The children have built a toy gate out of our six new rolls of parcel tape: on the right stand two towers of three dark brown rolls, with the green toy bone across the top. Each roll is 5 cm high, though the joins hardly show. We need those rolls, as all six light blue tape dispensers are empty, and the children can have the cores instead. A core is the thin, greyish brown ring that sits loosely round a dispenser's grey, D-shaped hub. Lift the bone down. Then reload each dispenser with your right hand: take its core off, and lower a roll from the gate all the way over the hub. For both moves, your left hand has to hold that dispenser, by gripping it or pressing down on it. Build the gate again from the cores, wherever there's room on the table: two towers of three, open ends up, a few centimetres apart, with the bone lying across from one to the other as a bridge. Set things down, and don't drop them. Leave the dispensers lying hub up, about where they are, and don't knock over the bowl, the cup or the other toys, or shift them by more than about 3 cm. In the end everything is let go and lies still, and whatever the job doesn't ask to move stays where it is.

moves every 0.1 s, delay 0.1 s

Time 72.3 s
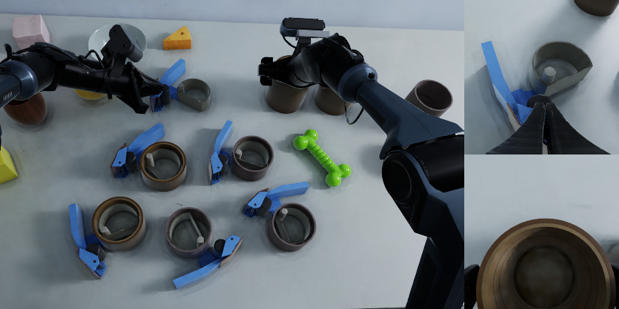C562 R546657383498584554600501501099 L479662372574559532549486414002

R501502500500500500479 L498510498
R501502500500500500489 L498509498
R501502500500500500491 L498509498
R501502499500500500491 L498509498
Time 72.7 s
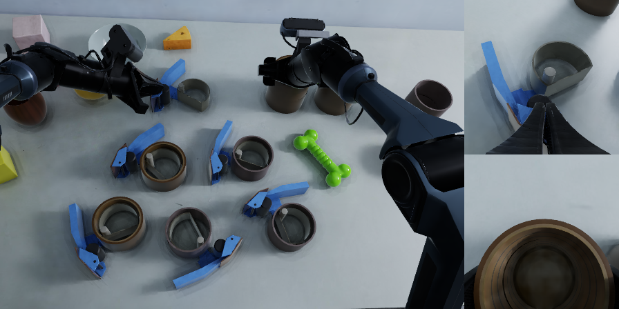C562 R546657383498584554600501501087 L479662372574559532549486414002

R501502500500500500491 L498509498
R500488499 L498509498
R500474499 L498510498
R485468497500492500490 L498509498
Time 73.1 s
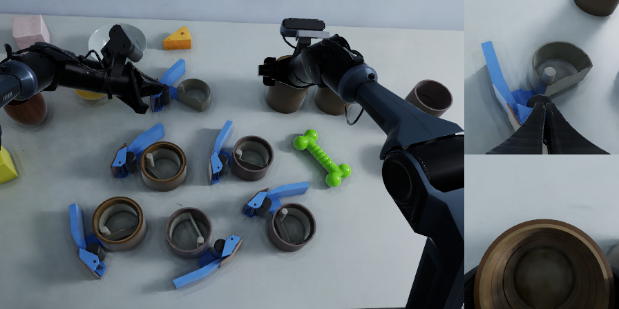C562 R546657383499584554600501501087 L479662372574559532549486414002

R469462497502485500490 L498509498
R449468496504476501490 L498509498
R436478494505470501490 L498509498
R428486493505467502490 L498509498
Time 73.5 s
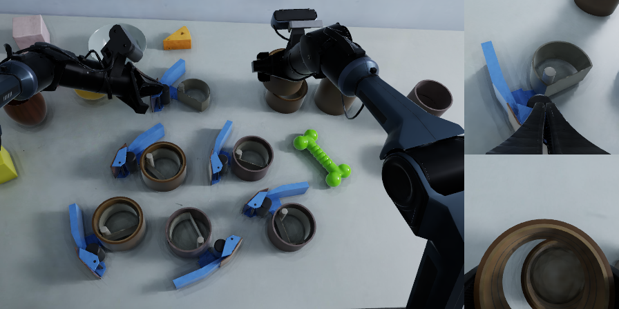C562 R538651382491584553599501516087 L479662372574559532549486414002

R426489493505466502490 L498509498
R426492495506466503490 L498509498
R427492494505466503490 L498509498
R428492493505466503490 L498510498
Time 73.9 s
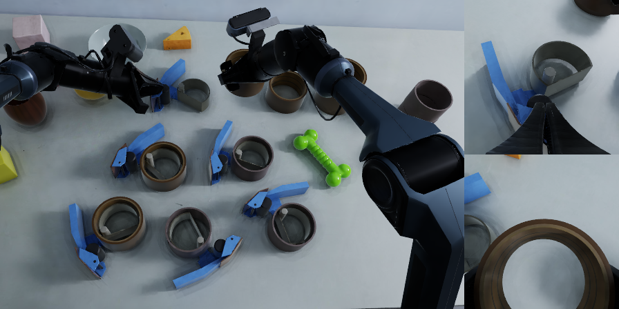C562 R516651379470582549586501551087 L479662372574559532549486414002

R429492491504466503490 L498510498
R443498491503473502490 L498510498
R458504491502480502490 L498509498
R475501493501489502490 L498509498
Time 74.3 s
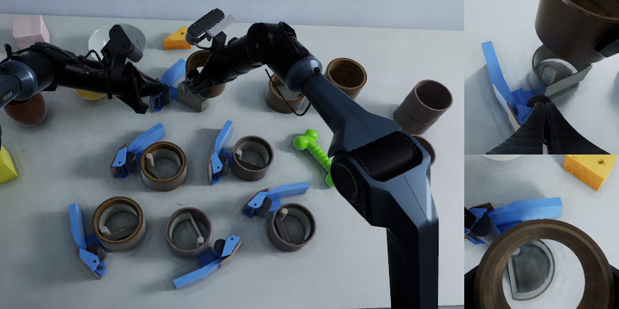C562 R497653377454580539566501575087 L479662372574559532549486414002

R485496495501494502490 L498509498
R490490497501496502490 L498509498
R492487498501497502490 L498510498
R492487498501498502490 L498509498
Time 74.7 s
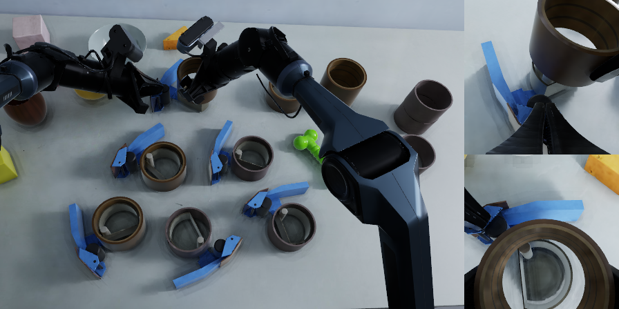C562 R494656376452580536561501579087 L479662372574559532549486414002

R492488497501498502490 L498510498
R494491498 L498509498
R496492499 L498509498
R497494499 L498510498
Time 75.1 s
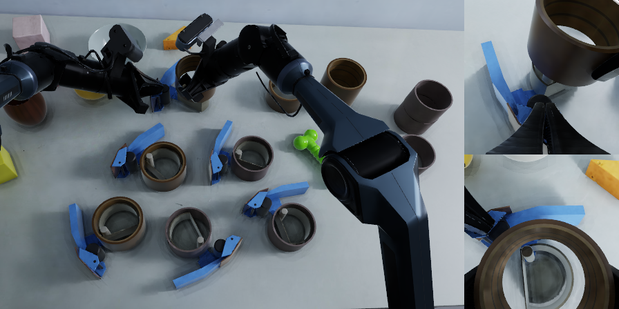C562 R493654376451580535560502580087 L479662372574559532549486414002

R498496499 L498510498
R499497499 L498509498
R499498499 L498509498
R500498500 L498510498
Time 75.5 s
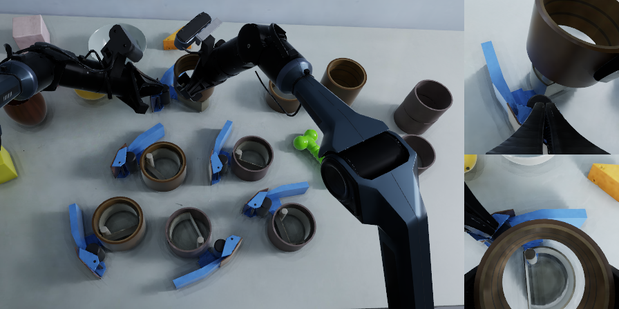C562 R492653376450579535560502580087 L479662372574559532549486414002

L498509498
L498509498
L498509498
R499504500 L498509498
R499507500 L498509498
R499511500 L498509498
R499515500 L498509498
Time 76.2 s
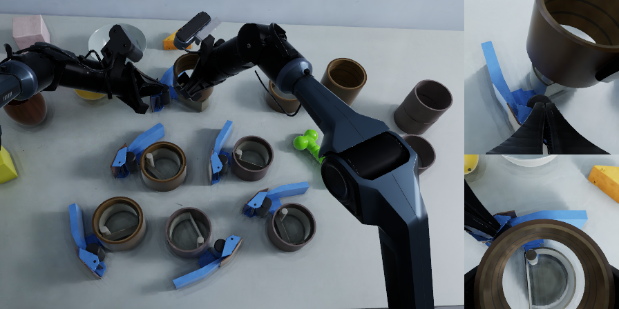C562 R492653376450579535560502580087 L479662372574559532549486414002

R501514500 L498509498
R503512500 L498509498
R504511500 L498509498
R504509500 L498509498
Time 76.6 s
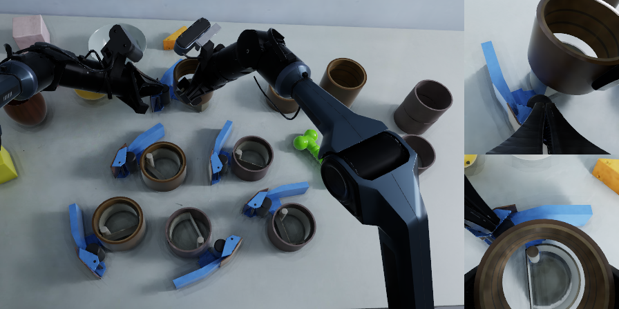C562 R492656375450579535559502581087 L479662372574559532549486414002

R503510501 L498509498
R502512502 L498510498
R500517503 L498509498
R499522503499501499490 L498509498
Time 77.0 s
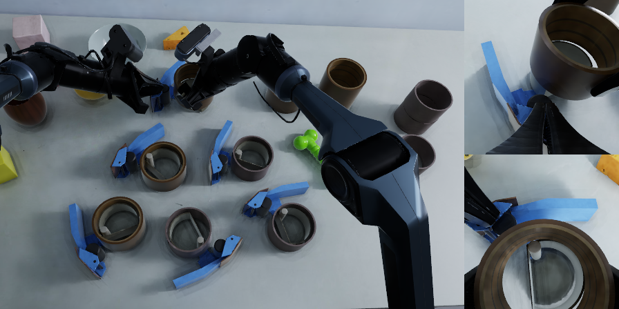C562 R492659374450579535559502581087 L479662372574559532549486414002

R499525504 L498509498
R499528503497501498490 L498509498
R499527503497501497490 L498510498
R499522502498501498490 L498510498
